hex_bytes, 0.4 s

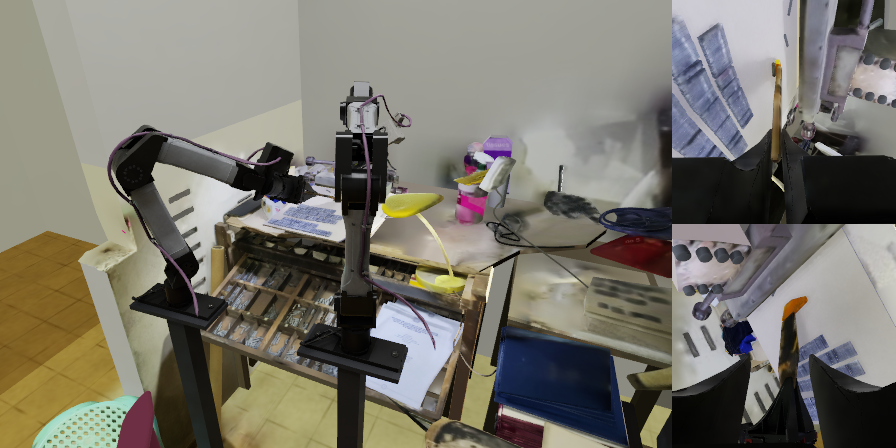R 46 402 1116, 12 70 70, 40 61 -68, 50. L -71 494 1117, 40 45 80, 23 -89 39, 6. Camera 683, 0 47 88, 100 0 0

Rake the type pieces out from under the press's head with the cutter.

8008008008008008006DE8287CF7467CE7F07E5FFF
